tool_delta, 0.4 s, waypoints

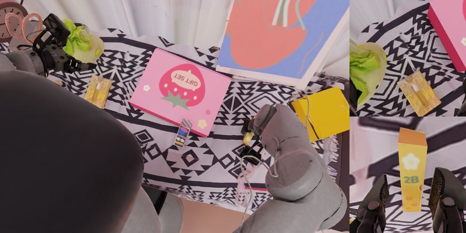R 303 986 153, 2 100 3, -88 0 47, 50. L -277 758 372, 62 57 54, 67 -2 -74, 121. Camera 1009, 1 98 21, 100 -1 0

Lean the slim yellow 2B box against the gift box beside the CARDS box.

R499502506500500500450
